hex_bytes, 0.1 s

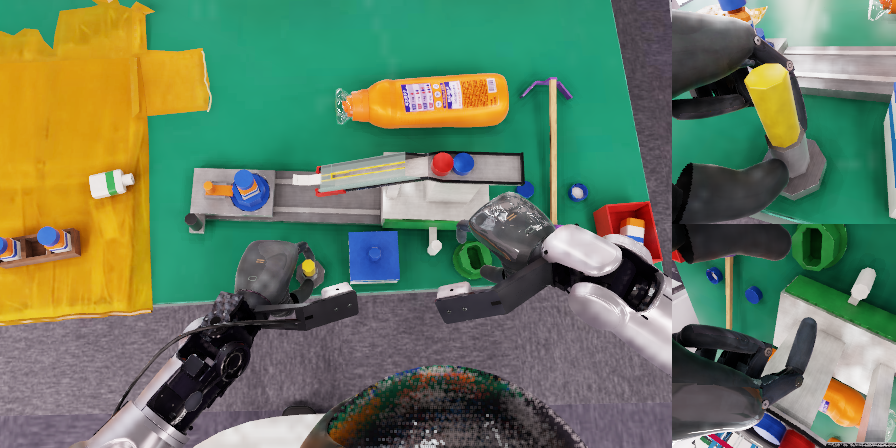R 201 852 171, -16 99 0, -55 -9 83, 45, tips 26 117 127, 35 132 154, 23 95 76, -2 102 77, -25 106 74. L -42 955 159, 43 90 9, -2 11 -99, 22, tips 44 -131 100, 47 -129 146, 20 -97 66, 0 -104 68, -17 -108 66. Camera 985, 0 97 24, 100 0 0

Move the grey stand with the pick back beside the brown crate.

8008008008008008008288008008008008008008008008008008008008008008008177ED7858018007EFD3B800800800800800800800800800800800800800800800
